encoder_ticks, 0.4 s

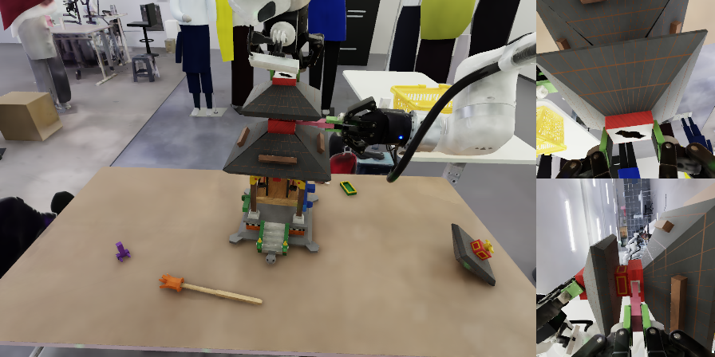R joints 0 -1 4 -132 98 98 -40, 515 -113 301, 10 99 1, 0 1 -100, 13. L joints -57 1 12 -91 20 117 138, 528 -5 403, 50 -6 -86, 11 99 0, 49. Camera -101 18 577, 82 1 -57, 3 -100 2
2051,2037,2093,551,3164,3161,1594,13,1405,2061,2188,1008,2278,3376,3614,49

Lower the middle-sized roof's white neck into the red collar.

2069,2046,2110,562,3187,3188,1592,0,1405,2061,2188,1008,2278,3376,3615,8
